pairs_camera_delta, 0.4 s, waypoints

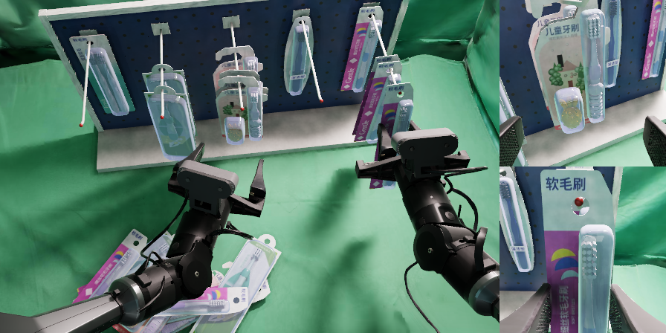R 230 -55 787, -10 -72 69, 99 -11 3, 40. L -32 -10 795, 27 -75 60, 96 27 -9, 90. Camera 908, -2 -49 -87

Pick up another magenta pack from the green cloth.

R: position x=-4 y=-30 z=+25 rotation rx=+4.5 ry=-0.3 rz=-0.4 grip=-11 | L: position x=-49 y=+89 z=-6 rotation rx=-18.2 ry=-1.0 rz=+29.8 grip=-10
